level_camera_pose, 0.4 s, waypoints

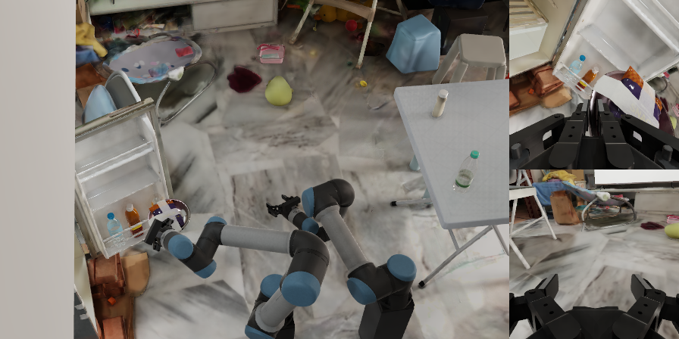R 102 2475 1891, -55 29 78, 82 5 56, 85. L -362 1962 1356, -41 62 66, 42 -51 75, 9. Camera 2800, 0 76 65, 100 0 0
R525999723445529578582505556085 L410991589459562566542449575009

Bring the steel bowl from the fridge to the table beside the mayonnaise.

L414991589461561569546448572000
